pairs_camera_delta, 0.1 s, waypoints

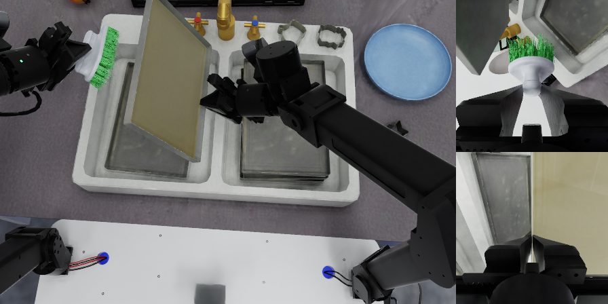R -43 -92 730, -82 -4 57, -52 -35 -78, 2. L -244 -166 651, 49 -41 77, -66 40 64, 23. Camera 816, 1 -31 -95

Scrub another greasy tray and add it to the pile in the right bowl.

R: position x=+20 y=+8 z=+14 rotation rx=-1.2 ry=+17.8 rz=-5.3 grip=-2 | L: position x=-39 y=+14 z=+7 rotation rx=+4.0 ry=-13.4 rz=+16.9 grip=-23
